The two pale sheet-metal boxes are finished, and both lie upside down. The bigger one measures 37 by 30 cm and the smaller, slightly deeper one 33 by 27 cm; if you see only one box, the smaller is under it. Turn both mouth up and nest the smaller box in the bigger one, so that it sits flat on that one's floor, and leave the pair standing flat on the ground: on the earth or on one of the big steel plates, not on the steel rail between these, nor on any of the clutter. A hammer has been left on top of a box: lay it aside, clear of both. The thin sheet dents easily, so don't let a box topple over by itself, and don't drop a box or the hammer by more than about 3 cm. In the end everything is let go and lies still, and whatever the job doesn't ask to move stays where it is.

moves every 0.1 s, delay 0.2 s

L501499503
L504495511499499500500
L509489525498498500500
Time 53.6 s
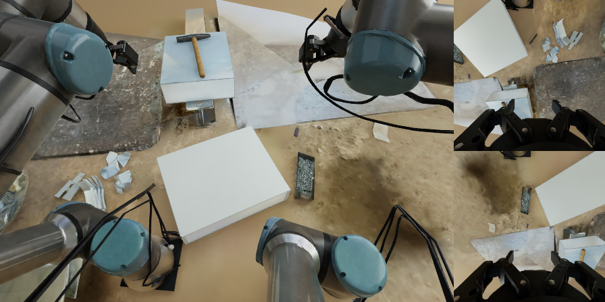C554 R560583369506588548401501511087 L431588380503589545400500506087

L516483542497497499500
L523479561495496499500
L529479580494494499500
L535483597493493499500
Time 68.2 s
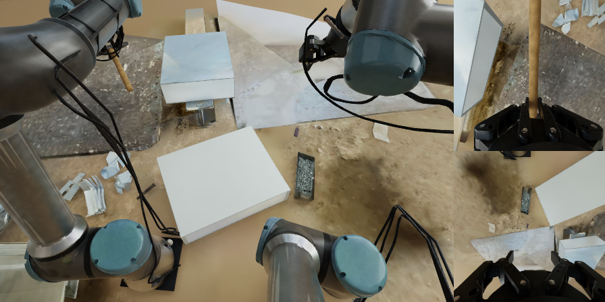C554 R560583369506588548401501511087 L390624457490597522413502452022

L483520493500497500490
L483520492500497500490
L483521492500497500490
L485520493
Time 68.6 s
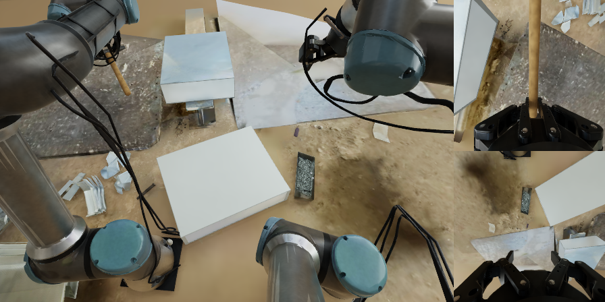C554 R560583369506588548401501511087 L386628455489597522414502450022

L487521494500497500490
L488522495
L489524495500497500490
L489526495500497500490
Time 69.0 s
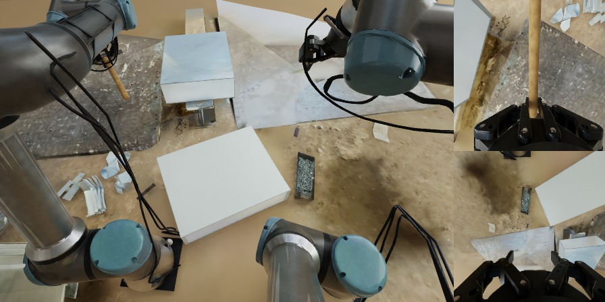C554 R560583369506588548401501511087 L383632454489597522415502448022

L489527494500497500490
L489527494500497500490
L489527494500497500490
L490524495
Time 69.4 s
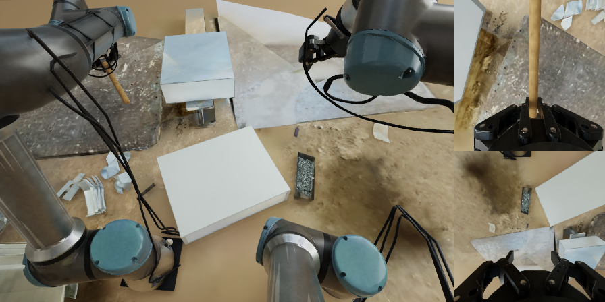C554 R560583369506588548401501511087 L380636453488597522416502446022

L491524495
L492525496500498500490
L493526496500497500490
L494528496
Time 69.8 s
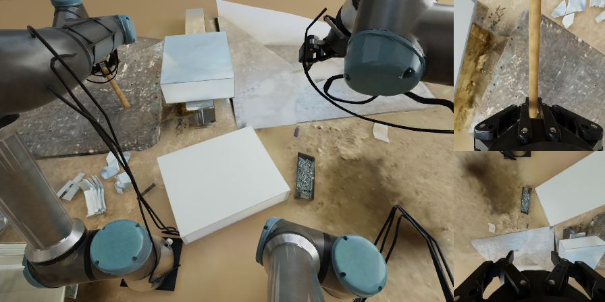C554 R560583369506588548401501511087 L378641452488597522417503444022

L494528496
L494529495500497500490
L494529495
L494526496
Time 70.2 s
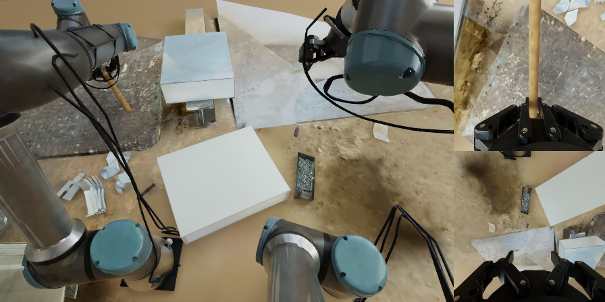C554 R560583369506588548401501511087 L377647452488597523418503443022

L494526496500498499490
L494526496500498499490
L494527495500497499490
L495528495
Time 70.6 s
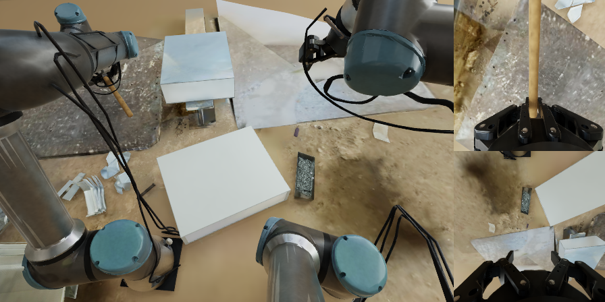C554 R560583369506588548401501511087 L375652451487597523419503442022

L495528495
L495528495500497500490
L494528495
L495526496
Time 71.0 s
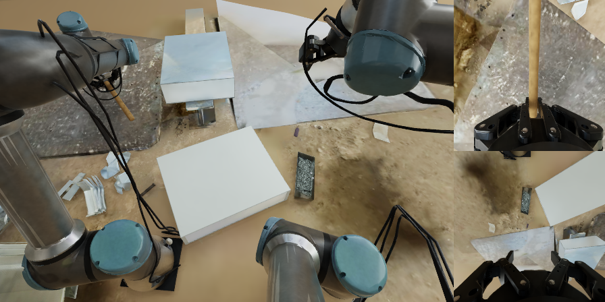C554 R560583369506588548401501511087 L374658450487597523420504440022

L495524496
L495523496500498500490
L496521496
L496520496
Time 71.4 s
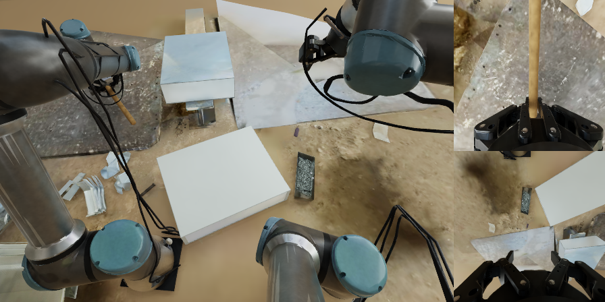C554 R560583369506588548401501511087 L373663450487597523421504439022

L496519496
L496518496499498500490
L497516496
L497515496
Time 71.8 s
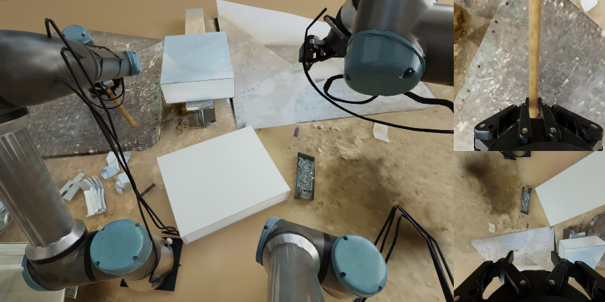C554 R560583369506588548401501511087 L372667449487596523422504438022

L497514497
L497513497
L498512497
L498511497
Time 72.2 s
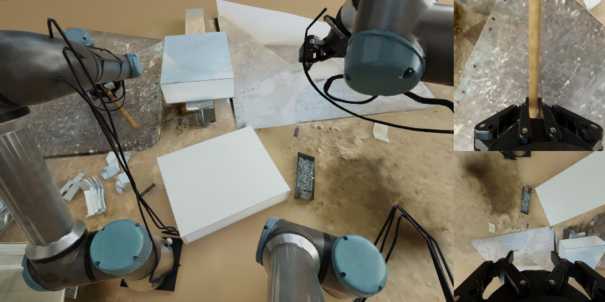C554 R560583369506588548401501511087 L371669449487597522422504437022

L498511497500499500490
L498509497
L498509497
L499508497
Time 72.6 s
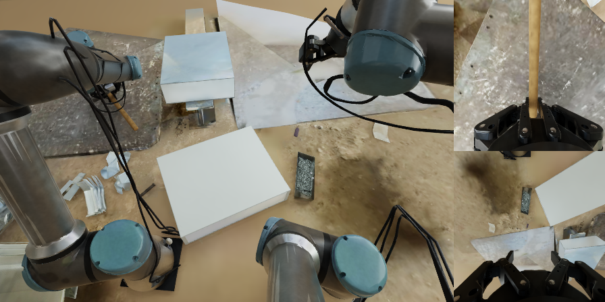C554 R560583369506588548401501511087 L371671449487597522422504437022

L499508497
L499508497
L499508497
L498509497
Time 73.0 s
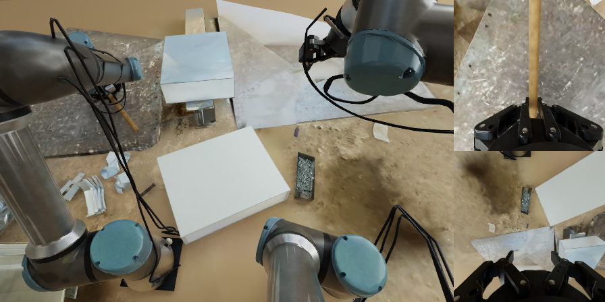C554 R560583369506588548401501511087 L371672449486597522423504437022

L498509497
L498509497
L499509497500499500490
L499508497
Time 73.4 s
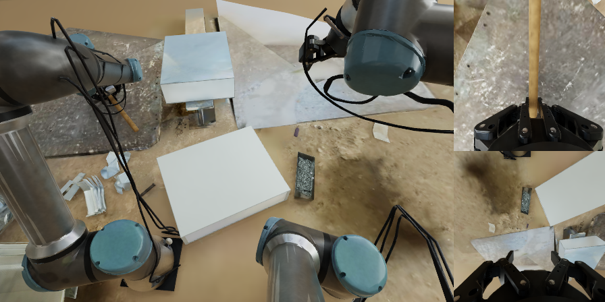C554 R560583369506588548401501511087 L371673449486597522423504436022

L499508497
L499507497
L499507497
L499506497
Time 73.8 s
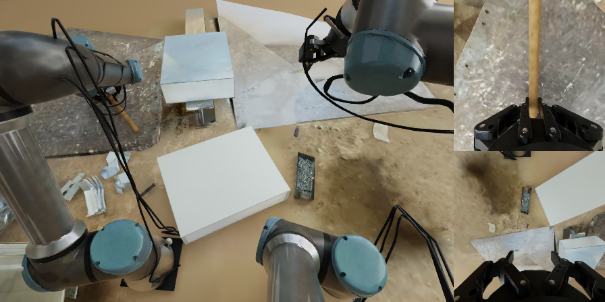C554 R560583369506588548401501511087 L370674449486596523423504436022

L499505497
L499505497
L499504497
L499504498
L500503498
L500503498
L500503498
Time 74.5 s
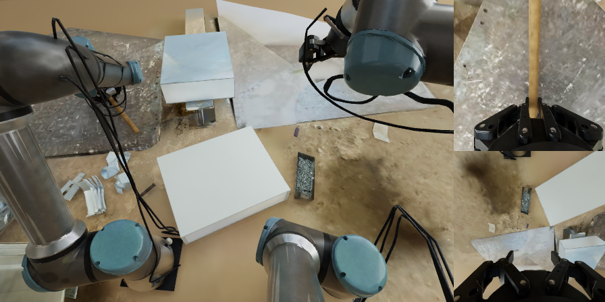C554 R560583369506588548401501511087 L370675448486596522423504436022

L500503498
L500503499
L500502499
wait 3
L500502500
L500503500
L500504500
L500504500
L500504500
L500504500
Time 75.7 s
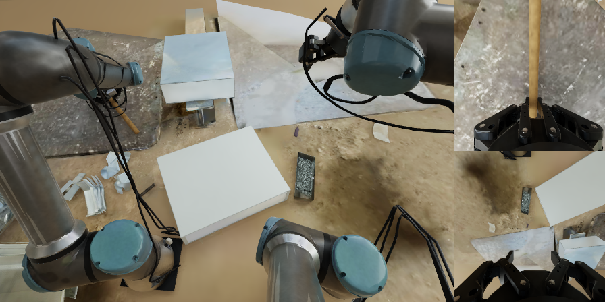C554 R560583369506588548401501511087 L370676448486597522423504436022

L500504500
L500504500
L500504500
L500504500
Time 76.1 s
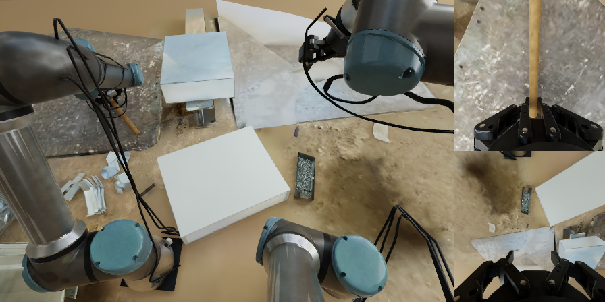C554 R560583369506588548401501511087 L370677448486597522423504436022

L500504500
L500504500
L500504500
L500505500
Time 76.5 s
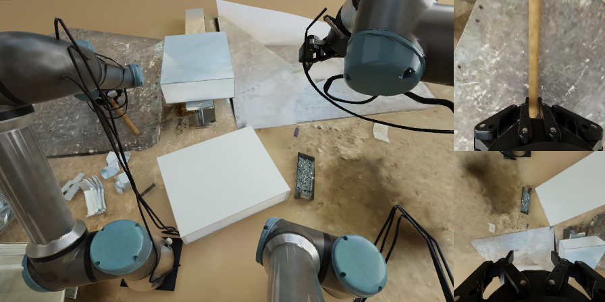C554 R560583369506588548401501511087 L370678448486597522423504436022

L500505500
L500500500
hold
L500499499
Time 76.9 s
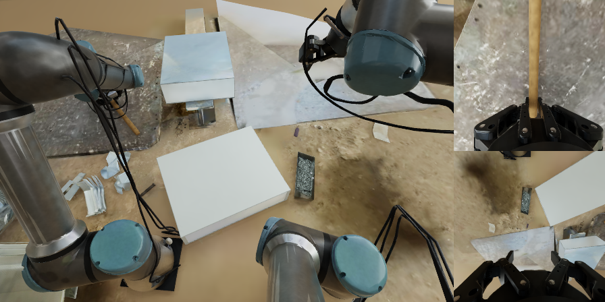C554 R560583369506588548401501511087 L370678448486596523423504436022

L500499499
L501498498
L501498498
L500498499
L500498499
L500498500
L500498500
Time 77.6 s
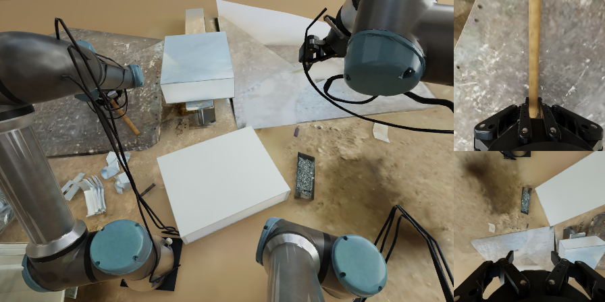C554 R560583369506588548401501511087 L370678448486597522423504436022

L500498500500500500528
L500498500501500500528
L500498500501500500528
L500498500501500500528
L500498500500500500525
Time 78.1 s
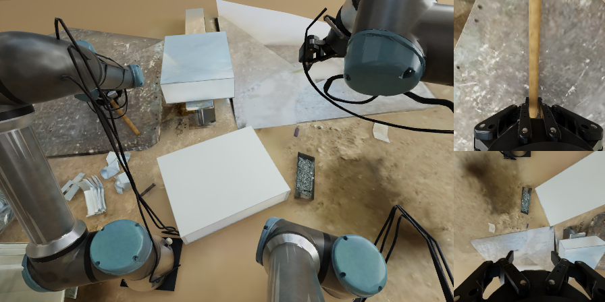C554 R560583369506588548401501511087 L370678448486597522423504436024

L500499500500500500510
hold
hold
hold
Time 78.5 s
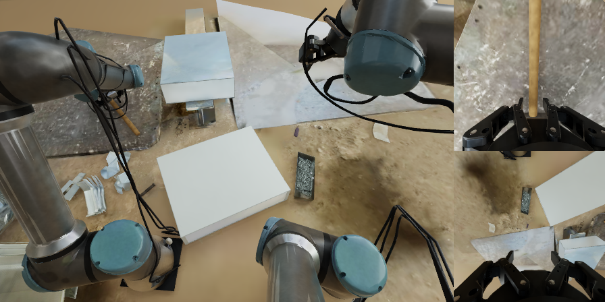C554 R560583369506588548401501511087 L370678448486596523423504436050

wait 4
L500485500
L500472500
L500457500
L500446500
L500456500
L500468500
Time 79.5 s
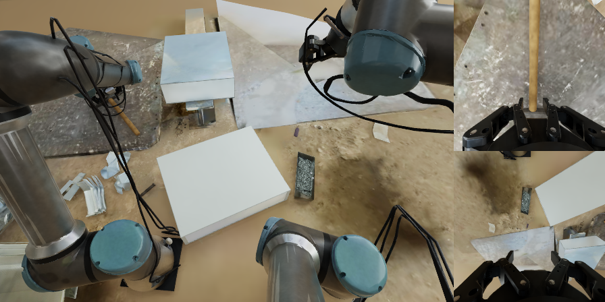C554 R560583369506588548401501511087 L370672448486596523423504436050

L500481500
L500491500
L500496500
hold
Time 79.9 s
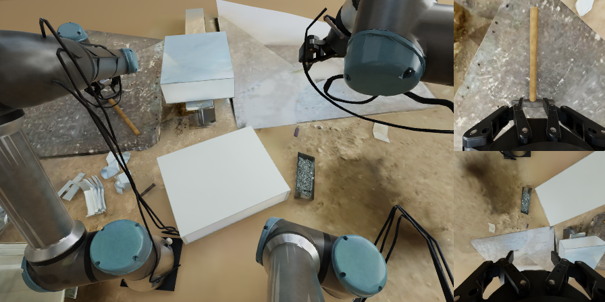C554 R560583369506588548401501511087 L370663448486596523423504436050

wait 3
L504501495499499498500
L513504479497496494500
L528509455494490486500
L546514425490483478500
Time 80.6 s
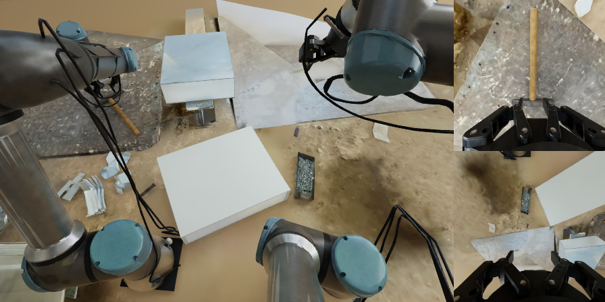C554 R560583369506588548401501511087 L370663448487597522424504436050

L565517395485476470500
L556514410487479475500
L569512390482474470500
L581509372477468467500
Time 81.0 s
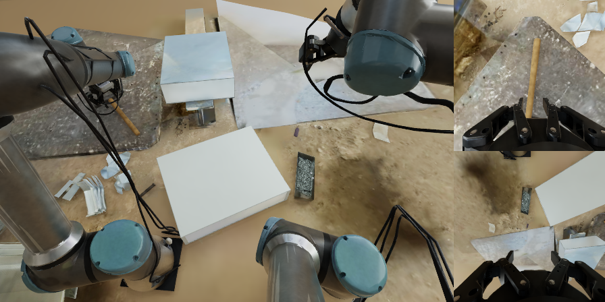C554 R560583369506588548401501511087 L380665432500599515433511427050

L567507394480474473500
L579504376475468469500
L559502408481476478500
L572498391475470474500
